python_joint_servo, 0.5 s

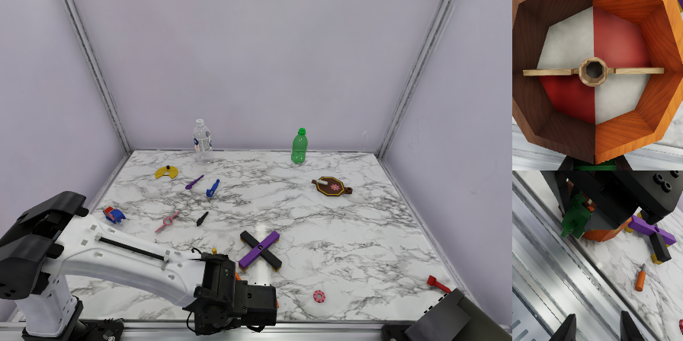R joints 119 126 79 -55 62 69, -39 -18 54, 83 34 -45, 55 -66 52, 30. L joints -90 109 74 -58 -14 -102, 45 72 44, 26 6 -96, 22 -98 0, 30. Camera -174 1 659, 77 -1 -64, 0 -100 1
right.servo_j([2.074, 2.193, 1.373, -0.966, 1.088, 1.198])
right.gripper.move(0.030)
left.servo_j([-1.567, 1.898, 1.284, -1.010, -0.252, -1.786])
left.gripper.move(0.030)

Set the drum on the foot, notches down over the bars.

right.gripper.move(0.031)
left.servo_j([-1.562, 1.895, 1.274, -0.999, -0.244, -1.781])
left.gripper.move(0.049)
